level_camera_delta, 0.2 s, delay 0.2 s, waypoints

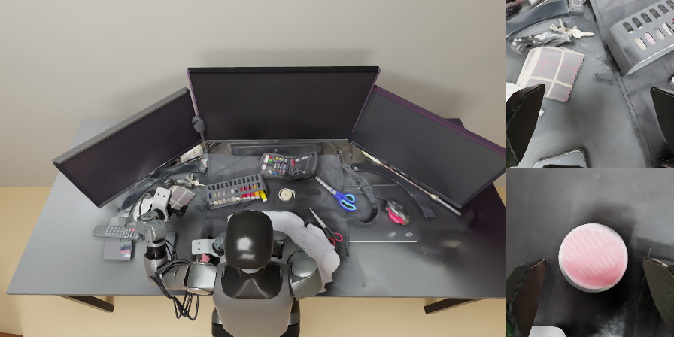R -192 1108 340, -56 83 -5, -8 1 100, 69. L -291 959 485, 29 63 72, 94 -4 -34, 82. Camera 1130, -1 83 55, 100 1 0

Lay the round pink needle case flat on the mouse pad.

R500517500500500500499 L500500500
